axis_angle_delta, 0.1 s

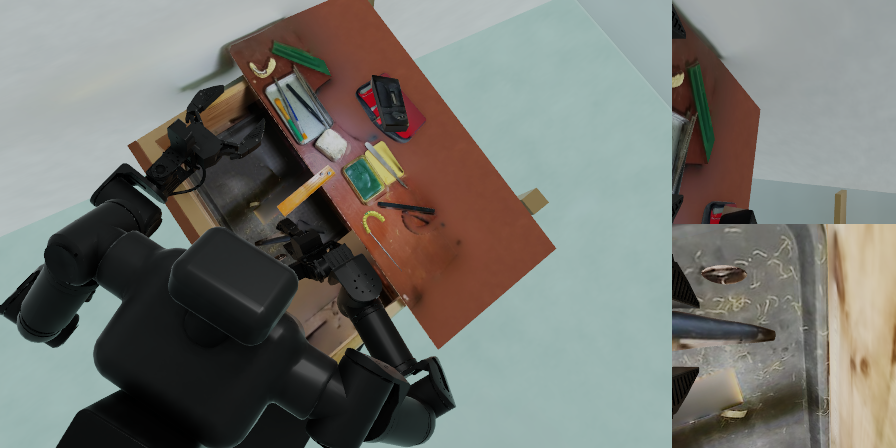R 172 46 35, -1 52 -85, 56 71 43, 46. L 376 238 297, 95 -14 -28, -14 -99 -1, 108. Camera 159 -119 1539, 7 5 -100, 52 -85 0

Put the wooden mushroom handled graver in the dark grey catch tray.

right position: 0.2 -1.7 3.1; rotation: -0.54 0.01 -0.84 2.8; gripper: 4.7
